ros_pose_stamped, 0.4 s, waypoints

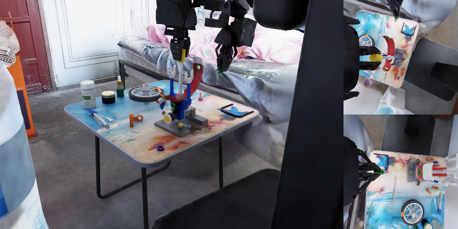R 355 -219 163, -1 24 -97, 100 5 0, 7. L 344 7 248, 0 0 -100, -27 96 0, 24. Camera -349 657 461, 69 -61 -40, -66 -75 0
right_pose: {position: {x: 0.3545, y: -0.2189, z: 0.1631}, orientation: {x: -0.686, y: -0.718, z: -0.082, w: 0.088}}
right_gripper: {position: 0.0067}
left_pose: {position: {x: 0.3439, y: 0.0067, z: 0.2479}, orientation: {x: -0.136, y: 0.991, z: -0.001, w: 0.000}}
left_gripper: {position: 0.0236}

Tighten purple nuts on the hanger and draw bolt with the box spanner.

right_pose: {position: {x: 0.3548, y: -0.2190, z: 0.1633}, orientation: {x: -0.688, y: -0.714, z: -0.086, w: 0.093}}
right_gripper: {position: 0.0000}
left_pose: {position: {x: 0.3442, y: 0.0077, z: 0.2455}, orientation: {x: 0.109, y: 0.994, z: -0.001, w: 0.001}}
left_gripper: {position: 0.0000}
